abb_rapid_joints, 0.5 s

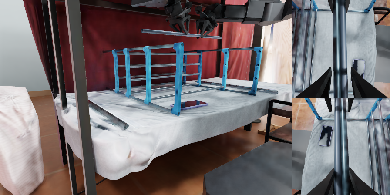R joints -87 27 82 -74 -92 49 63, 486 -28 316, -6 58 -81, 100 9 -1, 23. L joints 83 -39 -74 85 93 -39 -72, 472 100 325, 4 -53 -84, -100 -9 1, 33. Camera -186 717 210, 83 -51 -22, -52 -85 -1
T_ROB_R: MoveAbsJ [-86.8,27.4,82.1,-74.1,-91.9,48.8,63.1], vmax, fine, tool0;
T_ROB_R: g_MoveTo 23.0;
T_ROB_L: MoveAbsJ [83.1,-38.7,-74.3,85.4,92.8,-38.9,-71.9], vmax, fine, tool0;
T_ROB_L: g_MoveTo 33.2;

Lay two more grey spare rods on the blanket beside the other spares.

T_ROB_R: MoveAbsJ [-86.5,42.7,81.3,-86.1,-91.1,32.0,62.2], vmax, fine, tool0;
T_ROB_R: g_MoveTo 0.0;
T_ROB_L: MoveAbsJ [87.1,-46.3,-76.8,87.1,95.9,-38.1,-71.5], vmax, fine, tool0;
T_ROB_L: g_MoveTo 50.3;
